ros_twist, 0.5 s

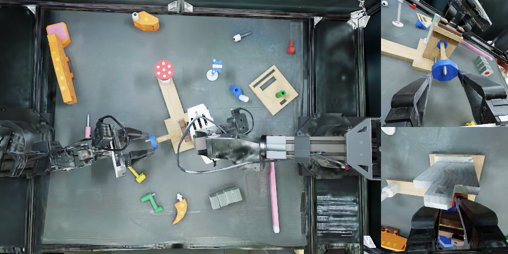R 48 -50 81, 23 9 -97, -91 -33 -25, 18. L 4 81 74, 21 -95 -23, -83 -29 47, 43. Camera 10 10 846, 5 -6 -100, 1 -100 6

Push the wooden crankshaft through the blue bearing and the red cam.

right_twist: {linear: {x: -0.001, y: 0.000, z: 0.000}, angular: {x: 0.00, y: 0.00, z: 0.00}}
right_gripper: {position: 0.000}
left_twist: {linear: {x: 0.000, y: 0.000, z: 0.000}, angular: {x: 0.00, y: 0.00, z: 0.00}}
left_gripper: {position: 0.000}
